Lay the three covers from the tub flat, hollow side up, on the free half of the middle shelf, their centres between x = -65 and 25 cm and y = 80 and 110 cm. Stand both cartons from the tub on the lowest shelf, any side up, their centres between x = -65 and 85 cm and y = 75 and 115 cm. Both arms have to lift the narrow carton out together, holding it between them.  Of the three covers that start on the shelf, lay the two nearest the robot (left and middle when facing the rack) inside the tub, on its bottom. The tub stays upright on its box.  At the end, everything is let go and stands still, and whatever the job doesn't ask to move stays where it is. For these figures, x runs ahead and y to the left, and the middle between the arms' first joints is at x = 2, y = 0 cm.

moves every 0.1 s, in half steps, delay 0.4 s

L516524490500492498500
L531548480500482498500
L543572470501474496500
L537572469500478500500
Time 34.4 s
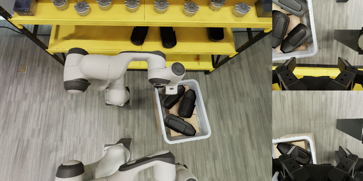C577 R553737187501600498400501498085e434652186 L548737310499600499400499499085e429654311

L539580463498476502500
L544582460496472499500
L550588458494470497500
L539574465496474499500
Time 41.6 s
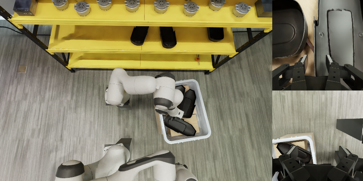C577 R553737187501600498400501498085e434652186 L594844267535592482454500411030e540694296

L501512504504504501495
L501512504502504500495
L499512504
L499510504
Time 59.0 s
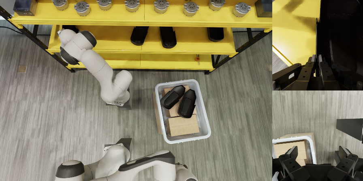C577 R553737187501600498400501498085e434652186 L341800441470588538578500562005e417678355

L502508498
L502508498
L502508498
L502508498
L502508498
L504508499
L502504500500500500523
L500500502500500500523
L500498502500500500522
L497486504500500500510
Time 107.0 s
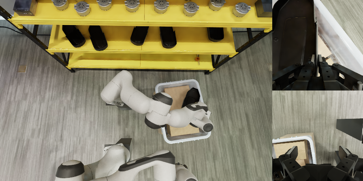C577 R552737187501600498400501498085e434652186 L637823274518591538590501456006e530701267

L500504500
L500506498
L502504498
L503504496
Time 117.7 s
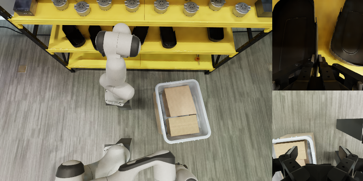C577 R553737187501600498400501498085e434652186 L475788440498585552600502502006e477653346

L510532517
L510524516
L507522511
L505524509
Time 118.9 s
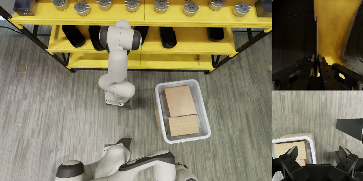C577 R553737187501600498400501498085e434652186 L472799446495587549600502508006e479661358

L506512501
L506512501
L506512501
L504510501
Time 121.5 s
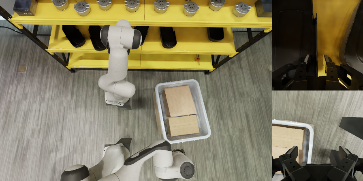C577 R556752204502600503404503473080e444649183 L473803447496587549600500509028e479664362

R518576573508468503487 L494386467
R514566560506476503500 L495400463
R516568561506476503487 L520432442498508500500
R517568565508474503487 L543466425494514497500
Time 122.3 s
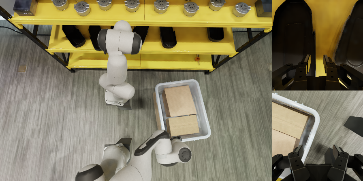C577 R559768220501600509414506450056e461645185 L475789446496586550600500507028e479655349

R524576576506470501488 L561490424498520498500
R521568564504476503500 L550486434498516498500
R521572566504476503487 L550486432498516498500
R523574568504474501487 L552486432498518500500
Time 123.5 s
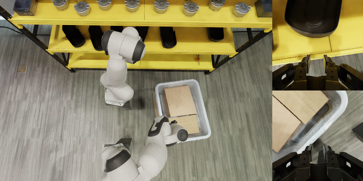C577 R564791246499599513438510422017e491649199 L502797421508590542598499482028e484653342

R520580571499472496490 L560494434498516500500
R518572559499476496500 L546492444498512500500
R518576561499474496500 L550496446498512500500
R518578563497472494500 L552498447498512500500
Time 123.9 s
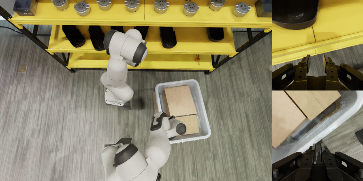C577 R565799254499599514447511416006e500654205 L511799413513591539596498473028e486653341

R519582569497470494499 L559504441498514500500
R518570559497476494499 L545504450498510500500
R520574559497476494499 L549508450498512502500
R522578560497474494499 L551512453498512502500
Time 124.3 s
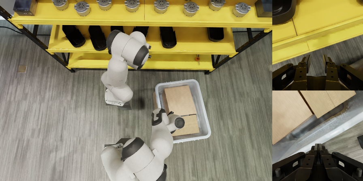C577 R566807263499599513457512410001e507659211 L521800405516592536593498464028e489653339

R523582564495470491499 L561514452498514502500
R521572553497474492499 L551510465498510502500
R520576557495474491499 L559512470498510502494
R520580559495472491499 L563514470498512502494
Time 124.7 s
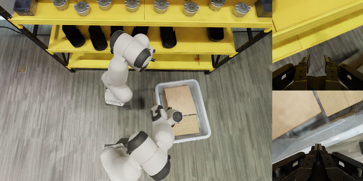C577 R566814272500599513468512406001e512666217 L530802397520592533590496457028e492654338

R523584566495470491499 L573518468498514502495
R521574555497474492499 L558514474497510504500
R522576558495474491499 L562516472497512504500
R522580558495472489499 L565516471495512503500
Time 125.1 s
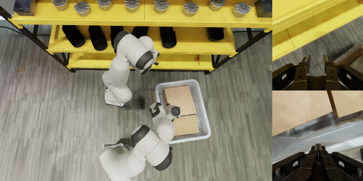C577 R567822281502599511480512403001e516673224 L540804390522593529586495450024e496655337

R523584566495470489499 L573518466495514503500
R521572555495474489499 L560512474498510502500
R521572555495476489499 L562514474498512502492
R521572553495474489499 L565516471498514502492
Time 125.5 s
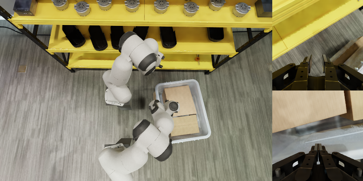C577 R568830289504599510492510401001e518681231 L550807384524594525582494443022e502658337

R523574556495472489499 L573518466495516503493
R520564545497478492499 L560512474497512504500
R518550529497484494499 L564512475498514502500
R516536514497490495499 L568512473498514502500
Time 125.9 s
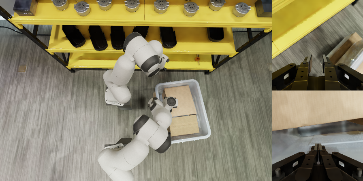C577 R569838297506599509503509400001e519689238 L560811379526594521577493437017e506660337

R516524504497492495499 L575516466496518501500
R514518500497492495499 L562512474498514502500
R512516500496494497499 L566512475498516502492
R510516499498494498499 L568514473498518502492
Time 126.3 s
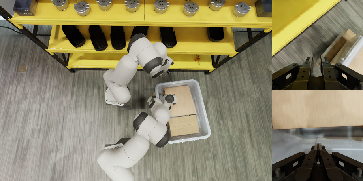C577 R569845304508599509511508401001e519696242 L570814373527595517572491432014e511664337

R508516499 L577516468496522501493
R504514501 L564510477498520502500
R502510500 L566512475498520502500
R502504502 L566514475498520502500
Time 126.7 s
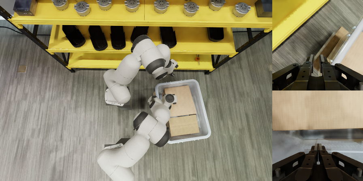C577 R571845304509599509512508401001e519698243 L580817367528595512568489428009e516667338

L575516470498524502490
R500496500 L564510477498520500494
R500494500 L566512475498522500495
R498496498 L568514473498522500500
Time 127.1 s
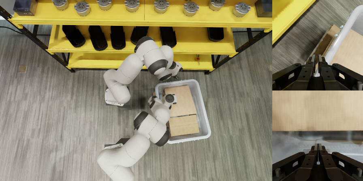C577 R571847304509599508514507401001e520699243 L590820360529595507563486423006e520671339

R498496498 L575518468498524500500
R498496498 L564512479498520500500
R498496498 L566514477498522500499
R498496498 L568516473498522500499e527534498
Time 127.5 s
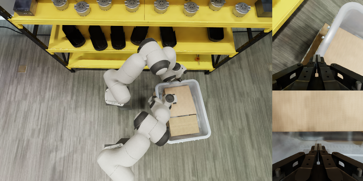C577 R572848304509599508514507401001e520700243 L600824354530595501557483419001e524676340

R498496498 L577518468496524499499e529540496
R498496498 L566512475498520498499
R498496498 L569516469496520497499
R498496498 L570518463496520497499
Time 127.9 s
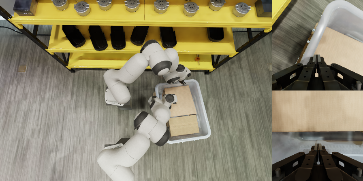C577 R572848304509599508514507401001e520700243 L609827348530595496550480416001e527681341

R498496498 L575522456494522497499
R498496498 L563516466496518497499
R498496498 L566518463497520495499
R498496498 L568520461497520495499
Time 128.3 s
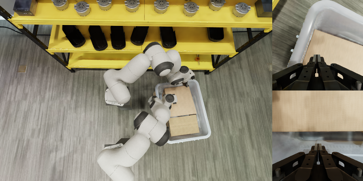C577 R572848304509599508514507401001e520700243 L618831342531595490543477413001e531688342

R498496498 L575524454495524495499
R498496498 L564518462497520495499
R498496498 L566520461497522495499
R496498497 L569522457497522494499
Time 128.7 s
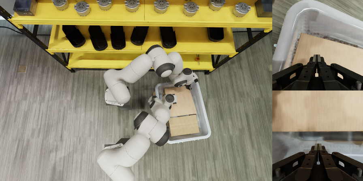C577 R572848304509599509514507401001e520700243 L627835335532594485536473411001e535695342

L569522455497524494499
L564518458497522494499
L557516466499522494499
L550512473499520494499
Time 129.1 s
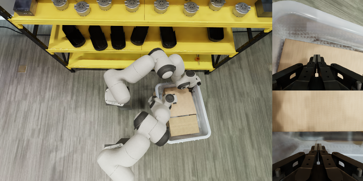C577 R572847304509599509514507401001e520700243 L635840328532592478530469410001e538703342

L544506476501518496499
L539502479501518496499
L535498483503518496499
L530496484503516496499
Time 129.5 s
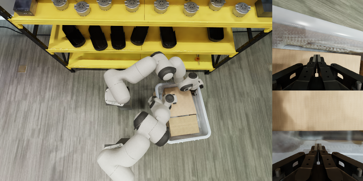C577 R571847304509599508514507401001e520699243 L642844321533591473524464410001e541712341

L526494485503516496499
L524494485503516496499
L524494485503516496499
L524492487503514496499
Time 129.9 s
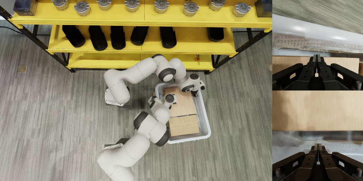C577 R571847304509599508514507401001e520699243 L646847318533590470521462410001e542717341

L520490489503514496499
L515488492505514497499
L513486494505512497499
L511486495505512497499
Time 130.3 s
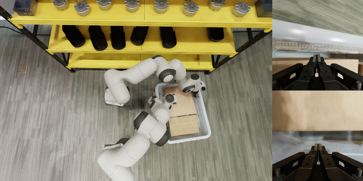C577 R571847304509599508514507401001e520699243 L648848316533589469519461410001e542720340

L511484495505512497499
L509486495504510499499
L506488497502508500499
L502492498
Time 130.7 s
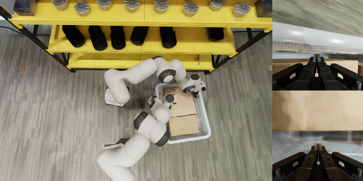C577 R571847304509599508514507401001e520699243 L649849316533589468518461410001e542721340

L498494502
L495496503
L494498503
L494498503
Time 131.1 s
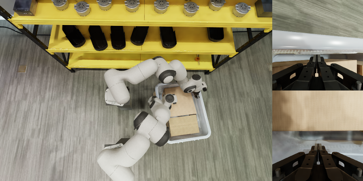C577 R571847304509599508514507401001e520699243 L651847315533589468513462408001e543721339

L494498503
L494498503
L494498503
L494498501
L494500499
L496500499
hold
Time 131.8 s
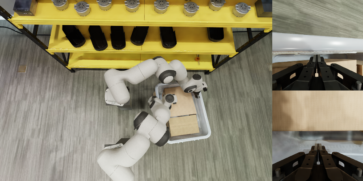C577 R571847304509599508514507401001e520699243 L651847315532589468512462408001e543721339

hold
hold
hold
R506514497500498502499 L504512501
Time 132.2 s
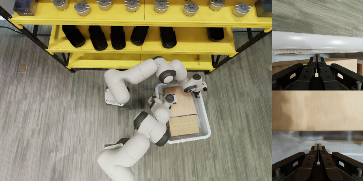C577 R571847304509599509514507401001e520699243 L651847315532589468512463408001e543721339

R513528496497498504499 L508526501500496502499
R511542495 L508540501
R510554497 L510552499
R510568503 L517566496
R511576508 L521576495
R513590510 L521580495
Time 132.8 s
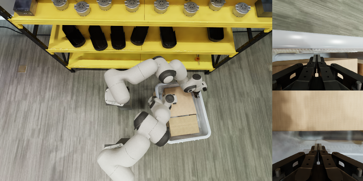C577 R571848303509599508514507401001e520700243 L650847316531590468513463408001e543721339

R516596512 L521580497
R518580513 L520562499
R518562513 L522550499
R518544513 L518542499
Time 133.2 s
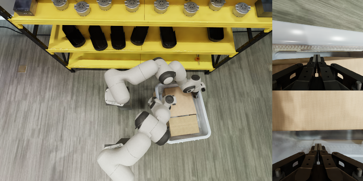C577 R571855302507600507513506401001e521705244 L649854316530590468514463408001e543725338

R522526513 L514532498
R524514513 L512526498
R519510511 L495524495498510514499
R513510508 L481522493496514526499
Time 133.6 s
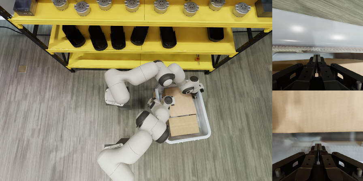C577 R571865302507600507513506401001e523714245 L649861316530590468515462409001e543732337

R509512505 L479522493496514526499
R505512505 L480522495498514526499
R505512505 L481522493499512524499e507530465
R503512505 L483522494499510524499e507534463
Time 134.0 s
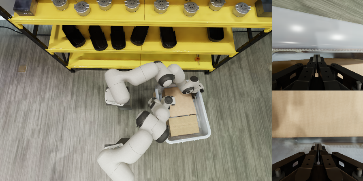C577 R572866303507599507513506401001e523716245 L649862315527590467515462409001e543734336

R504512503 L487522492501510522499
R504512503 L495522493500508514499
R512512504 L497522494501504508499
R522510503 L499526496
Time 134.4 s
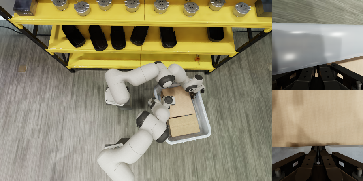C577 R572866303507599507513506401001e523716245 L644862315511592463514461409001e544734335

R526510504 L498526498
R526510504 L498524498
R524510503 L498524498
R524510503 L498524498
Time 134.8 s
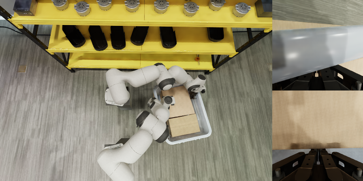C577 R571866303507599507513506401001e523716245 L643862314502593462513462408001e545735331

R524510503 L498524498
R524508503 L496522497
R522506503 L494520497
R518504502 L490518497
R514504500 L488516498
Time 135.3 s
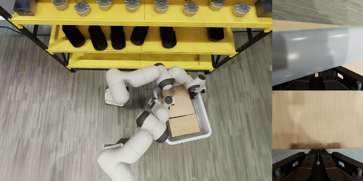C577 R572867303507599507514506401001e523716245 L643862314503593462513462408001e545736331

R514502500 L486514498
R512502498 L486512500
R512502498 L486510500
R512502498 L486508500
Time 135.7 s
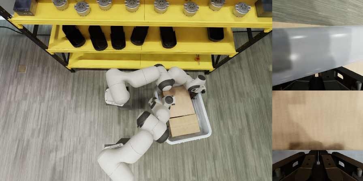C577 R573867304506600507515506401001e524718245 L644863314504593463514462408001e545738330

R512502498 L486508500
R512502498 L486508500
R512502498 L486508500
R512502498 L486508500
R512502498 L486508500
R512502498 L486508500
R512502498 L486508500
R512502498 L486508500
R518478499 L478492499
R524454501501500496499 L470478498499502506499
R522420501 L464444497499504510499
R522386501501500492499 L460412496498504512499
R518344500501500490499 L456372496496506516499
R514354498501500492499 L452388497496506516499
R505336493501502490499 L442372498493508519499
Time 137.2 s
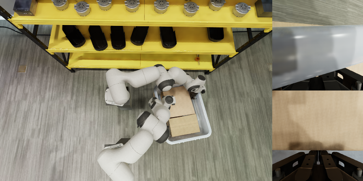C577 R573867304506600507515506401001e524717245 L644864314503593463514462408001e545737330

R500326488499504490499 L436364495491508521499
R500358484499504490499 L436396493491508519499
R499346480499506490499 L437384491491508519499
R501336478500506488499 L437372487488508516499
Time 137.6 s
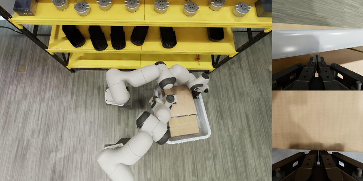C577 R574856306508599509516507402001e523709244 L645851314502593463513463408001e545728331

R501320476498508488499 L437354485485510518499
R504352474498508488499 L439382488488508514499e472398516
R504344472498508488499 L437374489486510514499e468396516
R502340472500508488499 L435370489486510514499
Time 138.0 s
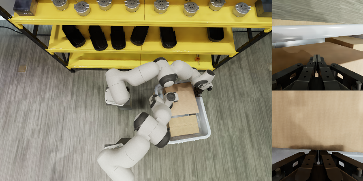C577 R573840307510599510517508402001e519695241 L644836314496592461513462409001e544716333

R504326472500510488499 L433358491482514514499
R506358471499508490499 L434388495486514510499
R508348471500510488499 L432380495483514510499
R502348468502508488499 L436374493479512509499
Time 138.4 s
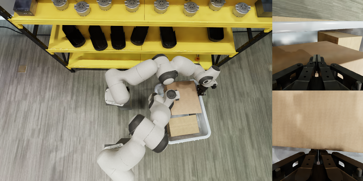C577 R572822308513599510516507402001e513682238 L643818313492589456514457411001e542706334

R494340467502508486499 L439358491475514509499
R487344464502504486499 L437360501475510509499
R479354459502500486499 L438366510477506507499
R483394459501502490499 L442408510483506506499
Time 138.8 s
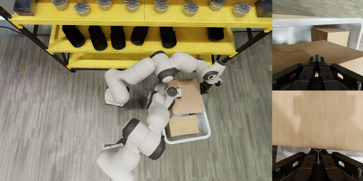C577 R571804309515598509516507401001e506671232 L642801313490586450513452413001e539698335

R488432458501504492499 L447444505489508505499
R491464462501506496499 L450474497494508503499
R494482467501506496499 L455486490495510503499
R496486471500506498499 L455486488495510503499
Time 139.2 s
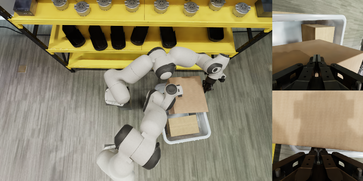C577 R569786309520597510517507402001e499662225 L641783313489580441514443419001e535692338

R499482476501506496499 L459484492495508503499
R501480478501506496499 L460482495496508501499
R501478478501506496499 L462482495496508501499
R501478478501506496499 L462482495496508501499
